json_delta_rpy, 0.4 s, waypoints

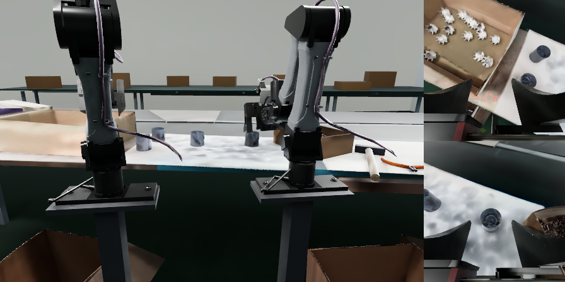R 351 -210 75, 95 19 -25, 20 -98 1, 87. L 326 319 147, 86 18 -47, 21 -98 0, 83. Camera -565 52 286, 96 -10 -27, -11 -99 0

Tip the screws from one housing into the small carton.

{"right": {"position": {"x": -3.2, "y": 3.5, "z": -4.9}, "rotation": {"roll": 0.6, "pitch": 0.7, "yaw": 0.6}}, "left": {"position": {"x": 2.6, "y": 1.0, "z": 13.1}, "rotation": {"roll": 0.2, "pitch": -1.6, "yaw": -0.6}}}
